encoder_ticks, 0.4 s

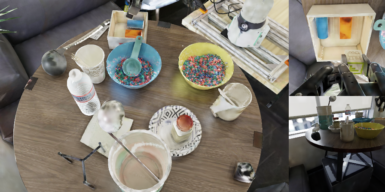R joints 14 -15 -29 -127 -25 129 48, 522 -202 138, 23 -27 -94, 76 65 0, 29. Camera 892 263 679, -32 -34 -89, -73 68 0
2204,1876,1720,604,1764,3518,2594,29

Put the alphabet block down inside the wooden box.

2192,1954,1661,631,1822,3584,2488,0
